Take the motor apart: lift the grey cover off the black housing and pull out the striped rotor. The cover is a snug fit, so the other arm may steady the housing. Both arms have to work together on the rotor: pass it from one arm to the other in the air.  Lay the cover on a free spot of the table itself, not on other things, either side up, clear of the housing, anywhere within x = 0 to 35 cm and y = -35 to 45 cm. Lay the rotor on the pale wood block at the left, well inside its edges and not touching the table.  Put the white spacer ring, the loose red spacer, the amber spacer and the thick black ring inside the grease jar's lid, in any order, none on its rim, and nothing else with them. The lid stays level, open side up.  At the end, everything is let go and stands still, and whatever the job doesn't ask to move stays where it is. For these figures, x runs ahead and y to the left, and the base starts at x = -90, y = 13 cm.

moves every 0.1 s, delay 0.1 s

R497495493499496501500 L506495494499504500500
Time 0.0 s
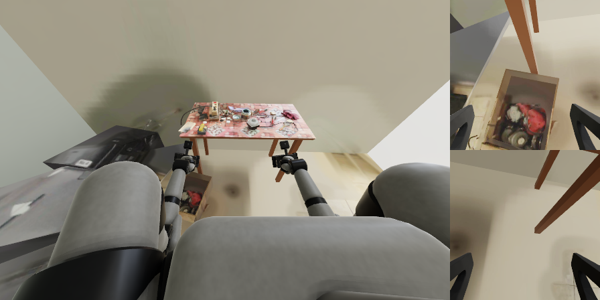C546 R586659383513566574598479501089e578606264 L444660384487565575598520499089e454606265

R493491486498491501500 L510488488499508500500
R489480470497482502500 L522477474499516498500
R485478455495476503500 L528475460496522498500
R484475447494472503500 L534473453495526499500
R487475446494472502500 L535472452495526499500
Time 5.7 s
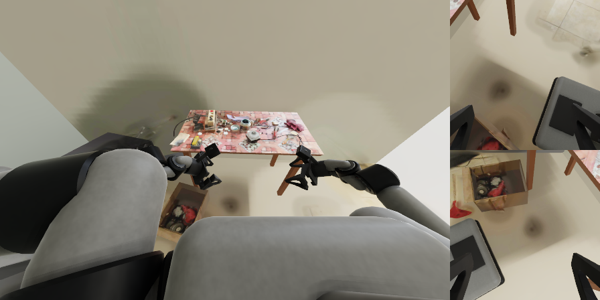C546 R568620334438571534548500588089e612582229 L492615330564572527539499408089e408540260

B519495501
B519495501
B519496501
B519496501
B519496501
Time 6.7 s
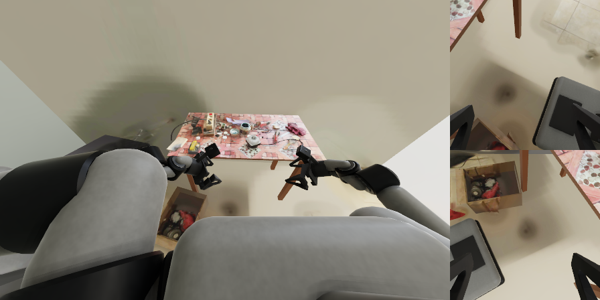C546 R566616334437571533547500588089e612577230 L491610330564572528540499409089e408535259

B519495501
B519496501
B519496501
B519496501
B518495501
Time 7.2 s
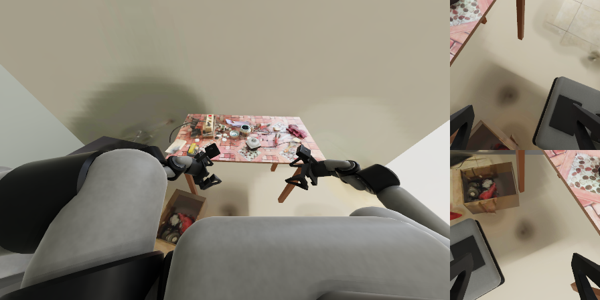C546 R569622334438571534548500588089e613583229 L493617330564572527539499408089e409542260

B518495501
B518495501
B519495501
B519495501
B519495501
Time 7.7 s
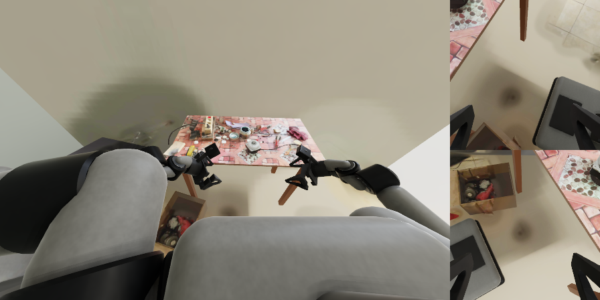C545 R572618332437571533547500588089e617579228 L496613328564572528540499408089e413538257

B519496501
B519496501
B519496501
B519495501
B519495501
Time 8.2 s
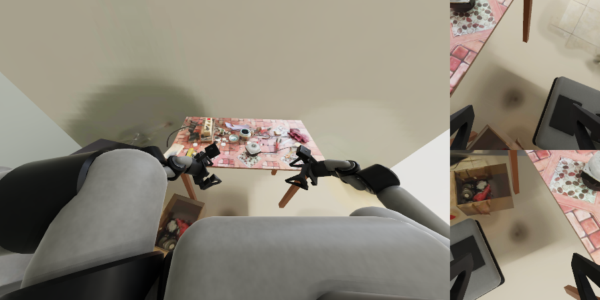C546 R568621333438571533547500588089e613582229 L492616329564572527540499408089e409541259

B519495501
B519495500
B519495501
B519495501
B519495501
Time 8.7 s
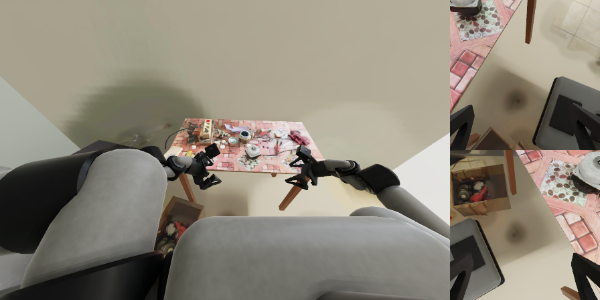C545 R566621335438571534548500588089e610582230 L491616331564572527539499408089e407541261

B519496501
B519496501
B519496501
B519495501
B519495501
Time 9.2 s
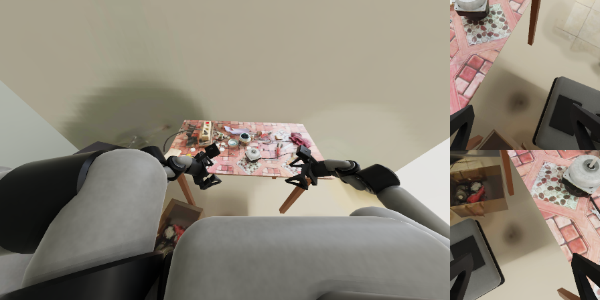C545 R565621336438571533547500588089e610583231 L490616332564572527540499408089e406541261

B519495501
B519495501
B519495501
B518495501
B518495501
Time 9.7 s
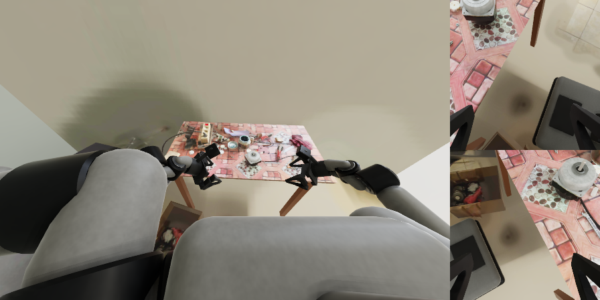C546 R568620332438571534548500588089e612581227 L492614328564572527539499408089e408539258

B518496501
B519496500
B519496501
B519495501
B519495501
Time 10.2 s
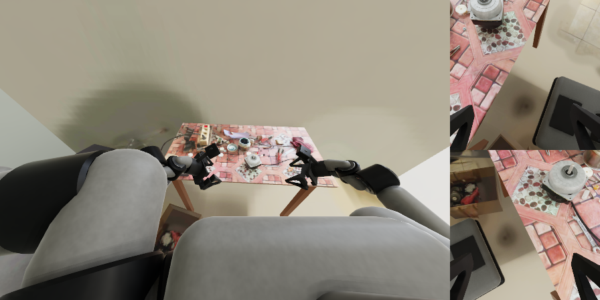C545 R567617332438571534548500588089e610579227 L491612329564572527539499408089e407537259

B519495501
B519495501
B519495501
B519495501
B519496501
